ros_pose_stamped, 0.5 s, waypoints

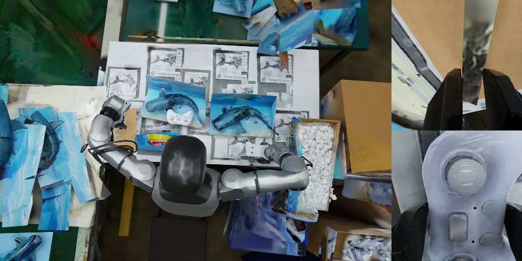R 150 -287 21, 4 16 -99, 100 -5 3, 52. L 196 325 58, -23 6 -97, -29 -96 1, 15. Camera 15 -24 1111, 19 2 -98, 11 -99 0
right_pose: {position: {x: 0.1505, y: -0.2872, z: 0.0212}, orientation: {x: -0.721, y: -0.688, z: -0.069, w: 0.046}}
right_gripper: {position: 0.0520}
left_pose: {position: {x: 0.1963, y: 0.3251, z: 0.0581}, orientation: {x: -0.982, y: 0.148, z: 0.118, w: 0.015}}
left_gripper: {position: 0.0154}

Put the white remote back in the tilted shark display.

right_pose: {position: {x: 0.1510, y: -0.2855, z: 0.0297}, orientation: {x: -0.721, y: -0.688, z: -0.069, w: 0.046}}
right_gripper: {position: 0.0444}
left_pose: {position: {x: 0.2004, y: 0.3260, z: 0.0499}, orientation: {x: -0.983, y: 0.143, z: 0.110, w: 0.016}}
left_gripper: {position: 0.0089}
